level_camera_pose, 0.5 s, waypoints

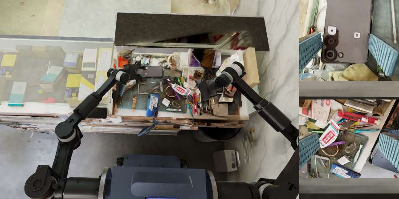R 295 1139 408, -7 98 16, 23 17 -96, 82. L -22 1276 627, 48 77 42, 8 43 -90, 69. Camera 1330, 1 95 32, 100 -1 0
R574785352493598516523517404082 L495819407548577542508543410069

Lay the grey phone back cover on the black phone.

R574785352493598516524517404084 L495820407548577542509543410029
